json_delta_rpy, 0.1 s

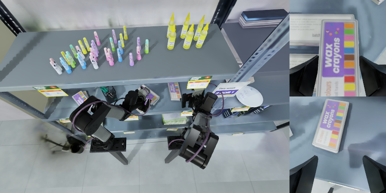R 268 -273 90, 89 24 -38, 25 -97 -1, 86. L 268 0 49, 62 -63 -46, -71 -71 1, 74. Camera -199 15 880, 52 -1 -85, -3 -100 -1

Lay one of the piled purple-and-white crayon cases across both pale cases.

{"right": {"grip": 1.00}, "left": {"rotation": {"roll": 0.2, "pitch": 0.2, "yaw": 0.1}, "grip": 0.69}}
